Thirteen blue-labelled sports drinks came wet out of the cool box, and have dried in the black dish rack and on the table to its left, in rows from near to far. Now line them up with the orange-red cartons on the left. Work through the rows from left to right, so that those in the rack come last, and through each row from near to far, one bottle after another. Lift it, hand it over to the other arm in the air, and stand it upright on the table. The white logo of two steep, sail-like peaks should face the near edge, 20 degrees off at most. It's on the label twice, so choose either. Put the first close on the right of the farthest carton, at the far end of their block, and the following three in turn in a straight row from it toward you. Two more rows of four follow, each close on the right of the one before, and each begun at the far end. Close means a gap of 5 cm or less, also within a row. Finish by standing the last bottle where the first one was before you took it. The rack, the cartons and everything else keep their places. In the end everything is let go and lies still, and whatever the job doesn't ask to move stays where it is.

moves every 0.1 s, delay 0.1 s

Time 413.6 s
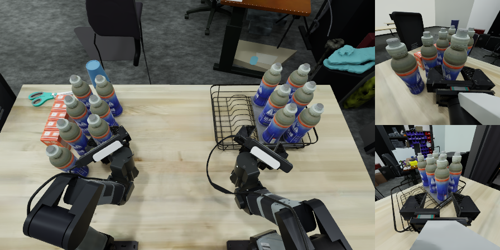C560 R575676339560507579579507439091 L423684343439513578579500562062

R513512500493507496500 L487503493502495498490
R511511498494506496500 L487500493503495498490
R509511496494505496500 L488498493503495498490
R508512496493505496500 L488499493502495498490
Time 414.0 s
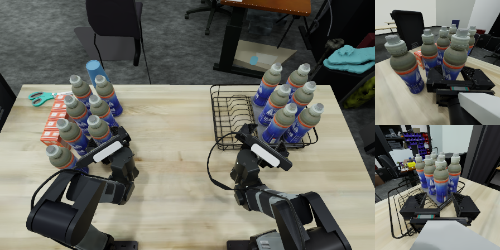C560 R577675341563506578577507437091 L423685343438513578578499562062

R508512496492505496500 L488499493502496498490
R508512496493505497500 L488499493502496498490
R506510496494504497500 L490499493502496499490
R504506497496502498500 L495497496502498499490
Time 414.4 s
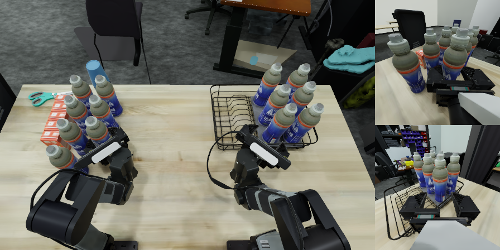C560 R578677340565508576576504435092 L421685342437514576577499564062

R503504498497501499500 L498496498
R501502499 L499497499
L499497499
L500496500
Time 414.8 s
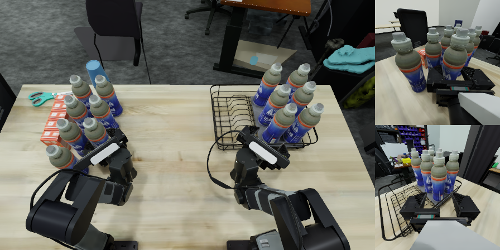C560 R579679340566509574575500433092 L420686341435514575576498565062

L501496501
L501497501
L501498501
R499498500
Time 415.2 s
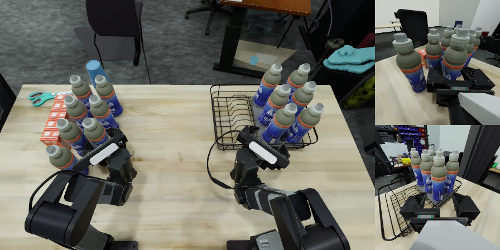C560 R579679339566509574575500433092 L420685341435513575576497565062

R499498500
R499498501
R499498501
hold
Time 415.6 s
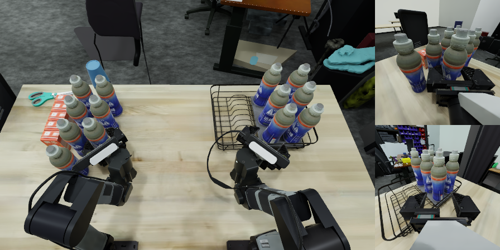C560 R579679339566509574575500433092 L420685341435513575576497565062

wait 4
R508500509 L501503501
R517501519 L500507501499500499490
R524504527 L500510500
R523509531498497499500 L500513500498499499490
R519510529497496498500 L500514500
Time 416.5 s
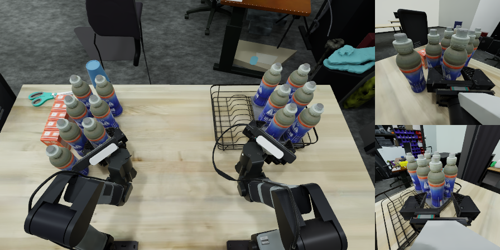C560 R586677345569508572572504430092 L420685341436513576576496565062

R516509527497495498500 L500515500497499499490
R511508523496495498500 L500512500
R509508519497496499500 L500510500
R504508513497496499490 L500511500497499500531
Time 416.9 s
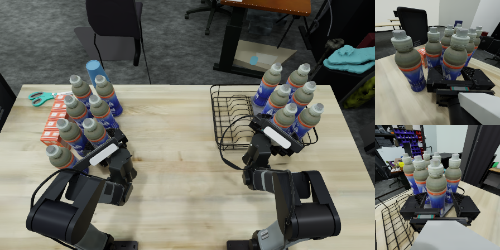C560 R592677352569507572572504431092 L420686341436514575576495565062

R501510507496497499490 L500511499497499500531
R500510504496498499488 L500512499497500500525
R500510504496498499493 L500513499496500501500
R500510503496498499460 L500514499496500501500
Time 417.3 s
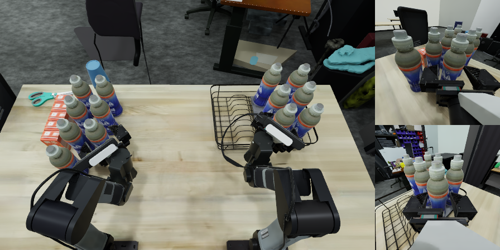C560 R593677354568507573573504432078 L420685341436513575575493565091

R500511503496498499460 L500515499495500501500
R501510502496499499460 L500516498494500502500
R502510500497500499460 L500513498495500501500
R501495501499500497460 L504506495495503500500
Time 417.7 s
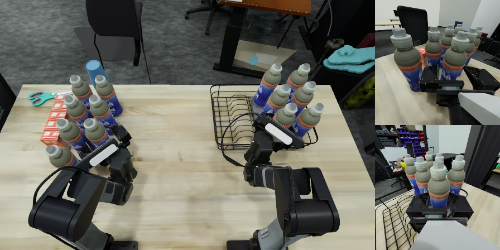C560 R592677355567507574574503433063 L420687341436514575575494566092

R500480502502500495490 L507499492495506499500
R500466502503500494490 L512487488497509497500
R501452502505501494490 L515481487499512495500
R501439500507501495490 L519481487500514495500
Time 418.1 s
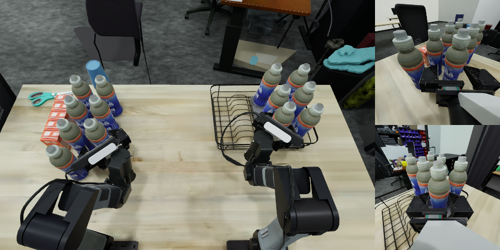C560 R592677356565508575576499435063 L420687338437520575577500564092

R502426498510502496490 L522484488499515495500
R502428499514502498490 L518492492499512496492
R498416500519500499490 L518492493499512496492
R498425500519500500490 L515500495498509497500
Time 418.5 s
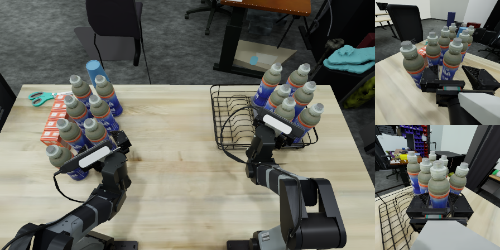C560 R592673356565512575576490436063 L424681334446523581583498556087

R495420498518499500490 L518494493498511497500
R496427499518499500490 L514498495498509498492
R488421498518496501490 L518490494499511497492
R489427499518496501490 L516494497499509497500
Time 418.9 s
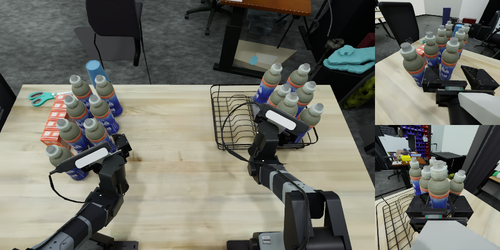C560 R591667356564512576577490437063 L427680332453528584587499549079

R483421497518494502490 L520488496500511496500
R486426498518495502490 L517490499500508497491
R476423497518491502490 L523482499500511496491
R480427498519492502490 L519483502501509497500
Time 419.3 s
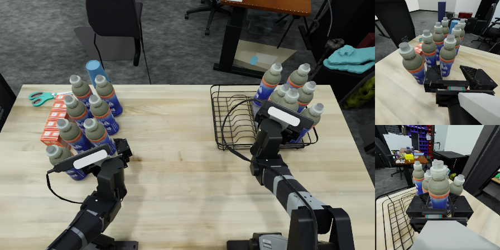C560 R589662355560515579580489441063 L430680329459533585590500543071

R472425497519489503490 L524478500501512495500
R479429498519492503490 L520482501501510496500
R470428496518488504490 L527479501501513495500
R477430497519491504490 L522482502501510496500
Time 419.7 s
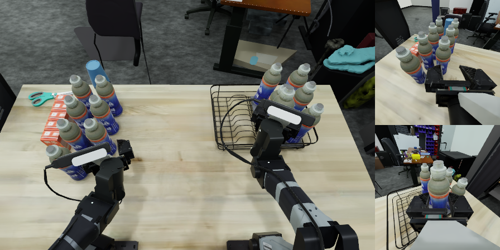C560 R583658354552517584586489449063 L434677327467536587593500536069

R469427495519488504490 L528480501499513496500
R477430496519491504490 L521483501500510497500
R469431494518488504490 L528479502500513496500
R462431494518485505490 L533478501498515496500
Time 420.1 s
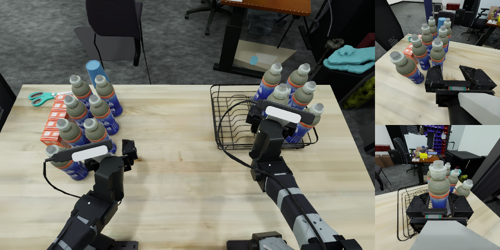C560 R576656354542519589591490459063 L439674327475540588596499527069

R468432494518487505490 L529480501499513496500
R464433494518486505490 L531478501500513496500
R461436493517484506490 L533479499498515497500
R454440491516482506490 L538477499497517497500
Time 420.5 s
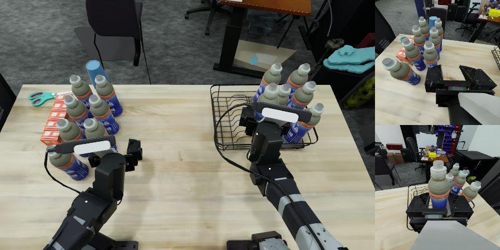C560 R567655353529521593596492472063 L446671326486545588599499516069

R450441491516480507490 L540475500496518497500
R450446491517480507490 L542477499495519498500
R452451490516480506490 L542478498495520498500
R453459488516480506490 L542477498495520499500
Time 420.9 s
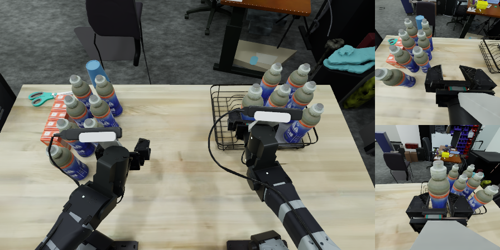C560 R553654352510522597599495491063 L456665326500552585600497502069

R454466486515480506490 L542478497495521499500
R454476485513480505490 L543477496496521500500
R454482484511480504490 L543478495496521500500
R455485485511481504490 L543478495495521501500
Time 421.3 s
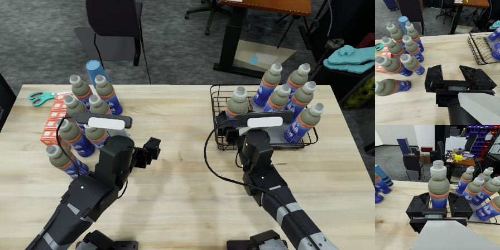C560 R540655350491520598599498510063 L466660325514558580599496485069

R457487486511481504490 L542478495495521501500
R459492488510482504490 L542477494496521501500
R460499488508483504490 L542477493496521501500
R461503488508483503490 L542477492496521501500
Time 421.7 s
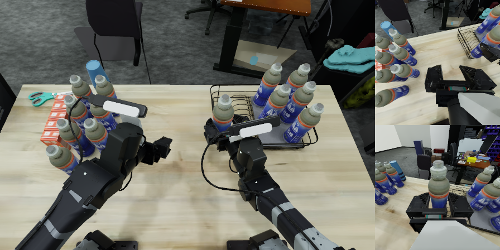C560 R529660348474516595596500527063 L476655325525565571595496470069

R460509487506482503490 L542477493496521502500
R460518486504482502490 L542479494496522502500
R460526485501482502490 L542480495497522502500
R461532483497482501490 L542484498496523503500
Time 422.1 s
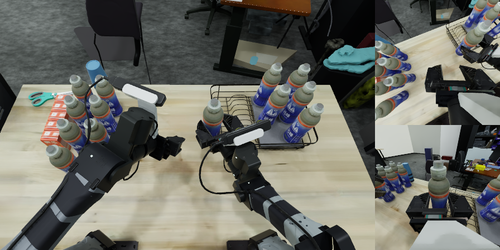C560 R520661348461506592592498539063 L486650324535571561589496454069

R464537482494483501490 L541487499496523503500
R473532482494487501490 L532490499498518501500
R486501489501494504490 L528493499499517501500
R489466496510496507490 L524493499500515501500
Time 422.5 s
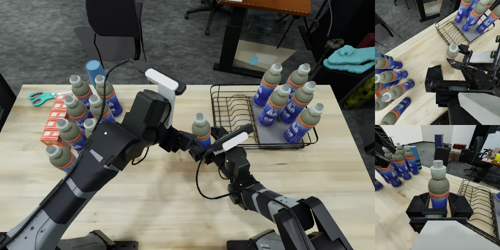C560 R513681343450521584586500551063 L495648326541576550581496441069

R490457498512497508490 L524494501500514501500
R490461497511497507490 L521497500499513501500
R491462498510498507490 L518496499500512500500
R492462498510498506490 L516495499500511500500
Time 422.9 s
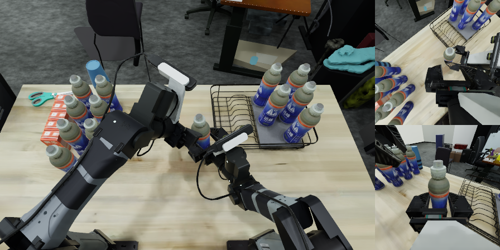C560 R512680343449520583585501552063 L499648328543578544575496434069

R493466498509498505490 L514495499500510500500
R496471499508499504490 L514496501500509500500
R497480500505500503490 L513497501500509500500
R499491501 L511496499500507500500
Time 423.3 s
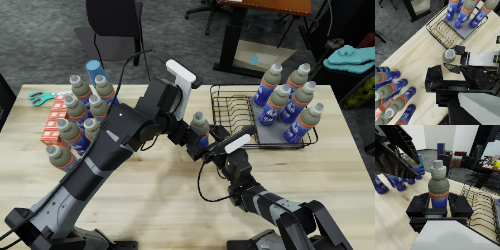C560 R510673342446511584584501554063 L502648330545580541571496429069

R500496502 L509495497501506499500
R501497503 L507494497501505498500
R501496503 L506494497501504498500
R501497503 L506494497501504498500
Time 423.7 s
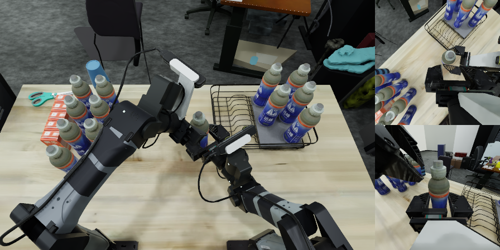C560 R510672342446511583584501554063 L503649330545580539569496428069

R501496503 L506494497501504499500
R501497503 L505495498501504499500
R501498502 L503497499
L502501498
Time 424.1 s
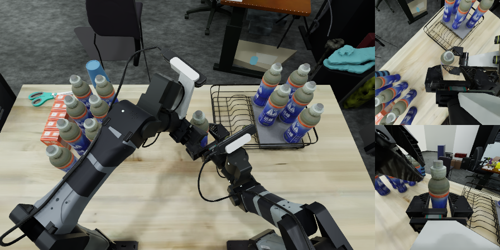C560 R509671342446510584584501554063 L504647330547579539567496426069

hold
hold
hold
hold
